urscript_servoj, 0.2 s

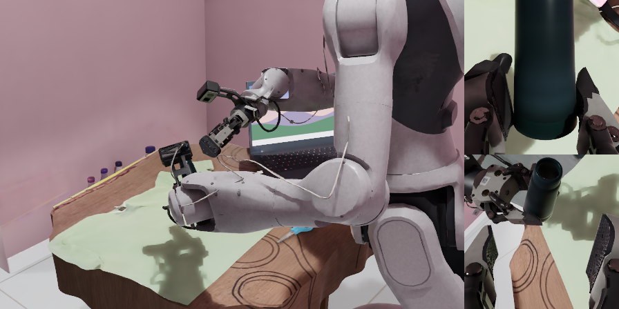R joints -71 -73 59 -94 -27 -17 48, 389 69 228, 23 91 -34, 65 -40 -64, 76. L joints 93 -61 -82 -90 58 -47 -15, 377 171 156, 48 -78 -40, -76 -60 25, 45. Camera -241 1241 817, 40 -82 -42, -90 -44 0
servoj([-1.2421, -1.2712, 1.0276, -1.6352, -0.4677, -0.2998, 0.8431]) # right
rq_move(95) # right
servoj([1.6168, -1.0609, -1.4292, -1.5744, 1.0042, -0.8227, -0.2667]) # left
rq_move(159) # left

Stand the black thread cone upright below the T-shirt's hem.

servoj([-1.2318, -1.2943, 1.0160, -1.5897, -0.4587, -0.3323, 0.8336]) # right
rq_move(97) # right
servoj([1.5911, -1.0424, -1.4066, -1.5360, 1.0400, -0.8788, -0.1952]) # left
rq_move(195) # left
